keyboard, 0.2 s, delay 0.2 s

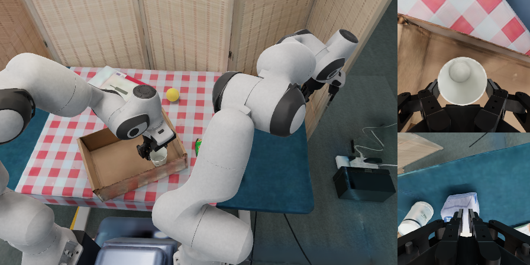R 400 892 800, -19 98 6, -35 -1 -94, 10. L -169 974 608, -1 100 -3, -74 -3 -67, 70. Camera 1065, 0 81 58, 100 0 0

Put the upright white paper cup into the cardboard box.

R> x1 L> r9 z12
